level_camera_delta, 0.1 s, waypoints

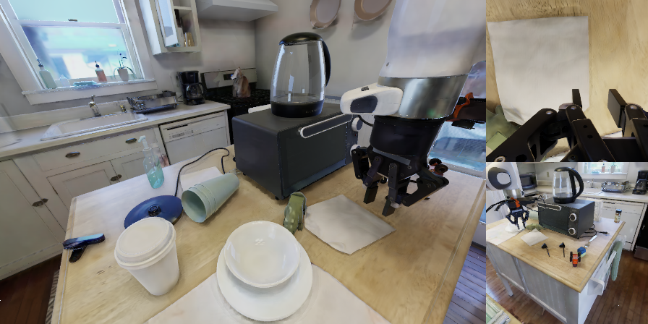R 236 245 270, 3 100 1, 34 0 -94, 33. Camera 351, -3 47 88, 100 7 0

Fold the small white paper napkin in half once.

R496509503499494503501
